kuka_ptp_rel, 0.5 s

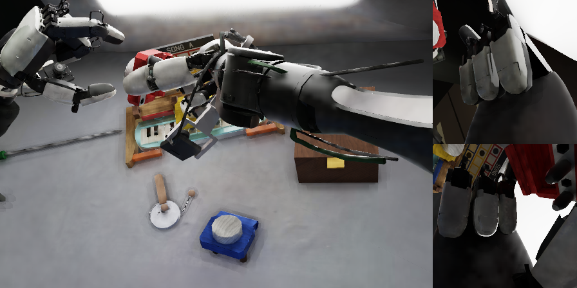R joints -11 -76 63 -50 -37 86, 469 92 223, 25 95 19, -78 8 62, 73, tips 35 123 72, 41 23 80, 22 76 5, 36 77 -8, 48 76 -26. L joints 47 -68 97 15 -89 13, 487 155 245, -23 -95 -19, 58 -29 77, 58, tips 36 -109 67, 36 -24 70, 23 -70 6, 37 -68 -8, 51 -65 -21. Camera 6 -211 719, 56 29 -77, 20 -96 -22

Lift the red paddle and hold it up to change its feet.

R: GRIP(29.3)
L: PTP_REL {A1 -0.77, A2 -0.53, A3 -3.37, A4 0.14, A5 1.45, A6 3.16}
L: GRIP(65.3)
